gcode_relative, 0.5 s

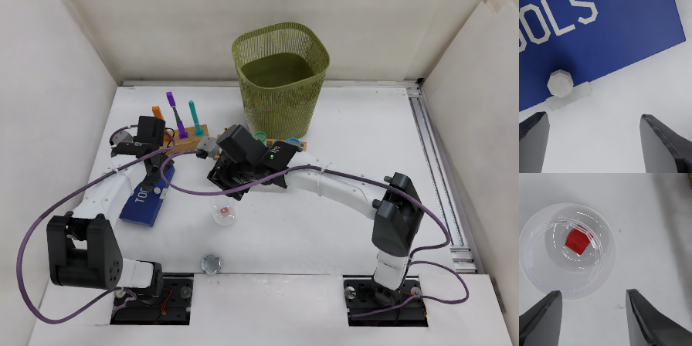R 239 102 166, 25 59 -76, 92 -39 0, 37. L 300 320 111, 39 37 -84, 82 -55 13, 50. Camera -167 14 940, 50 1 -87, 0 -100 -1

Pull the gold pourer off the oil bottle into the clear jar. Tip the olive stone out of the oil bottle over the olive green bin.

T1 G91 G1 X37.0 Y-6.1 Z24.0 A7.8 B-3.9 C-3.0 S36.2
T2 G91 G1 X20.2 Y-45.0 Z22.5 A3.3 B-13.1 C-27.1 S49.9
